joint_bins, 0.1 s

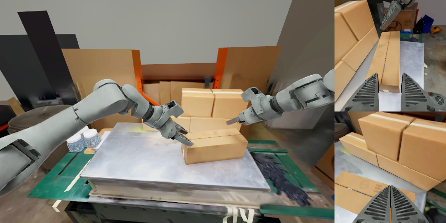R joints -16 -76 -18 -114 95 -68 -12, 619 -282 185, 61 28 -74, 41 -91 0, 0. L joints -4 44 49 -120 -39 63 -37, 540 -66 160, 24 -67 -71, -97 -22 -12, 63. Base. Camera 59 28 577, 87 0 -50, -1 -100 -1

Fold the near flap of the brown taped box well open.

128 128 128 128 128 128 128 0 122 120 134 135 132 125 125 136 128 128 128
